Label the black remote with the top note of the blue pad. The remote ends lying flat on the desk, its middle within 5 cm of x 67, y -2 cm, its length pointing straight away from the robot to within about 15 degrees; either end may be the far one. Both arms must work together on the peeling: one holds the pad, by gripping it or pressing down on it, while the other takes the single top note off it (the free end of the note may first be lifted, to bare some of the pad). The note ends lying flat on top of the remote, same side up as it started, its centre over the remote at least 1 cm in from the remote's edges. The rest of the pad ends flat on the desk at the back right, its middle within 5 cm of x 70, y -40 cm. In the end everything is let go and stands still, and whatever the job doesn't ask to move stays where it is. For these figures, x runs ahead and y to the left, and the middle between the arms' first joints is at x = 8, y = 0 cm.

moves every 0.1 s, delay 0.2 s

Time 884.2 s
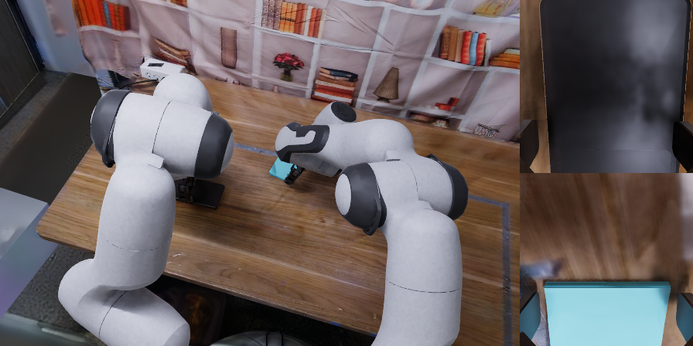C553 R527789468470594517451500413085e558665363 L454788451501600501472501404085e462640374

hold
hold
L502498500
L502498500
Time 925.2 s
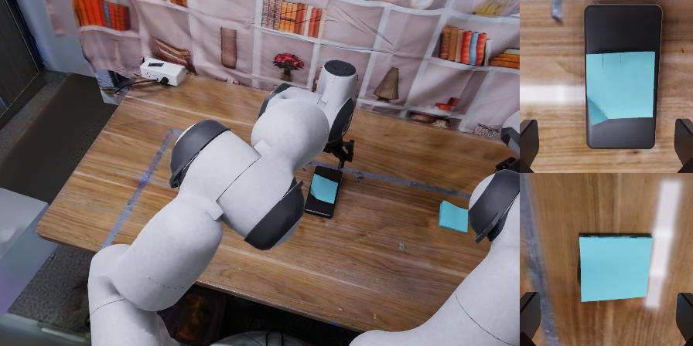C553 R650763425467594510471500404085e602650336 L544756449500600500596500471085e491645354

hold
hold
hold
hold
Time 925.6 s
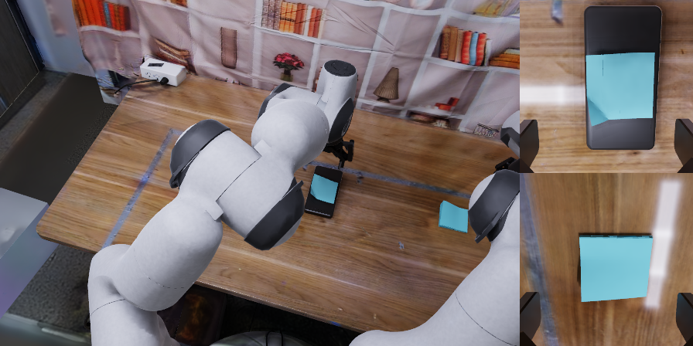C553 R650763425467594510471500404085e602650336 L544756450500600500596500471085e491645354

hold
hold
hold
hold
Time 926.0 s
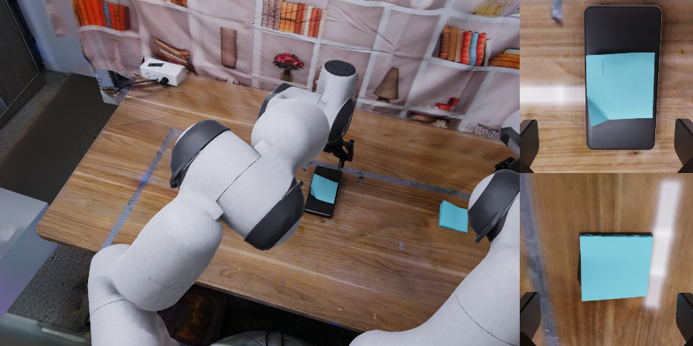C553 R650763425467594510471500404085e602650336 L544756450500600500596500471085e491645354

hold
hold
hold
hold
